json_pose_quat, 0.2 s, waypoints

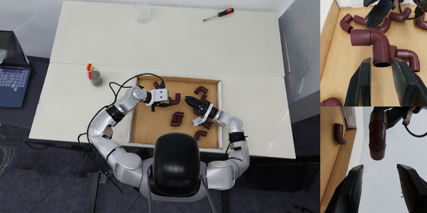R 311 -60 117, 46 89 -2, -9 6 99, 38. L 295 18 114, 7 -80 -59, -100 -3 -8, 22. Camera -24 53 1003, 32 0 -95, 5 -100 2
{"right": {"position": [0.311, -0.060, 0.117], "rotation": [0.203, 0.131, 0.701, 0.671], "gripper": 0.038}, "left": {"position": [0.295, 0.018, 0.114], "rotation": [0.287, 0.626, -0.637, 0.347], "gripper": 0.022}}

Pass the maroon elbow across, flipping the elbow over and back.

{"right": {"position": [0.312, -0.060, 0.117], "rotation": [0.204, 0.132, 0.702, 0.670]}, "left": {"position": [0.297, 0.018, 0.117], "rotation": [0.288, 0.621, -0.639, 0.351], "gripper": 0.010}}
